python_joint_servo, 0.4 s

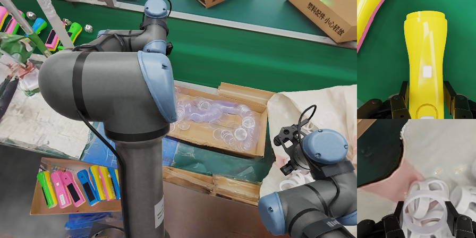R joints -64 -86 -143 -39 72 -18, 394 -303 58, 16 -28 -95, 65 -69 31, 53. L joints -78 -136 -78 -47 94 -26, 779 288 9, 14 10 -99, 60 -80 0, 46. Camera 147 68 768, 42 8 -90, 20 -98 1
right.servo_j([-1.119, -1.502, -2.498, -0.683, 1.252, -0.313])
right.gripper.move(0.053)
left.servo_j([-1.368, -2.378, -1.353, -0.829, 1.649, -0.456])
left.gripper.move(0.046)

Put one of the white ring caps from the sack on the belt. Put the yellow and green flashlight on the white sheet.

right.servo_j([-1.090, -1.331, -2.392, -0.972, 1.255, -0.284])
right.gripper.move(0.013)
left.servo_j([-1.368, -2.292, -1.307, -0.958, 1.650, -0.456])
left.gripper.move(0.006)
